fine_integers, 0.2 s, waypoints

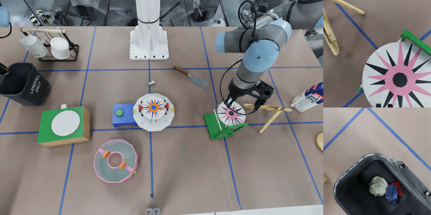R 368 -652 216, 0 0 -100, -72 -70 0, 55. L 554 352 208, -3 16 -99, 74 -66 -13, 12. Camera 852 -1 823, -41 6 -91, 6 100 4
36834,-65218,21596,-28928,12249,-17,5541,55410,35206,20799,-27270,-12137,-605,1230

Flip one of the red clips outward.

36830,-65206,21611,-28928,12257,-14,5586,55955,26001,19787,-28892,-8906,-326,1263
